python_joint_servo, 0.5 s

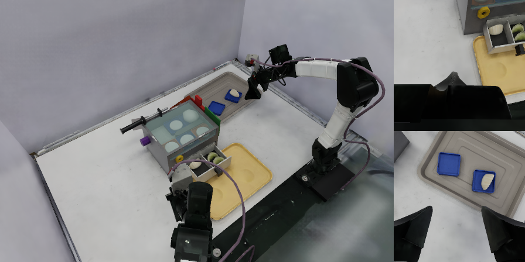R joints -10 91 62 -17 -32 -31, 412 -308 148, 68 41 -61, 54 -84 3, 88. L joints -46 17 30 -47 -29 -18, 166 241 165, 85 -18 -49, -20 -98 0, 0. Camera -154 415 903, 52 -39 -76, -61 -80 0
right.servo_j([-0.170, 1.596, 1.090, -0.303, -0.554, -0.537])
right.gripper.move(0.088)
left.servo_j([-0.803, 0.293, 0.516, -0.823, -0.501, -0.321])
left.gripper.move(0.000)

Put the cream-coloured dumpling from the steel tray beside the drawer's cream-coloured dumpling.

right.servo_j([-0.204, 1.801, 1.043, 0.159, -0.571, -0.368])
right.gripper.move(0.089)
